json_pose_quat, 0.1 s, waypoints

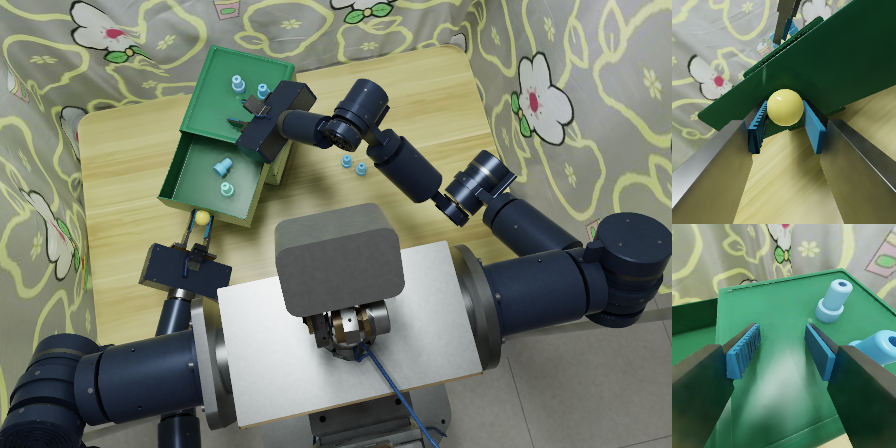R 490 109 247, 57 58 -59, 71 -71 0, 43. L 301 231 190, 93 -32 -19, -37 -77 -52, 31. Camera -36 22 1227, 25 -5 -97, -21 -98 0
{"right": {"position": [0.490, 0.109, 0.247], "rotation": [0.175, -0.822, -0.341, -0.420], "gripper": 0.043}, "left": {"position": [0.301, 0.231, 0.190], "rotation": [0.069, -0.695, 0.331, -0.634], "gripper": 0.031}}

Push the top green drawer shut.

{"right": {"position": [0.489, 0.109, 0.245], "rotation": [0.179, -0.821, -0.341, -0.421], "gripper": 0.041}, "left": {"rotation": [0.066, -0.695, 0.332, -0.635], "gripper": 0.000}}
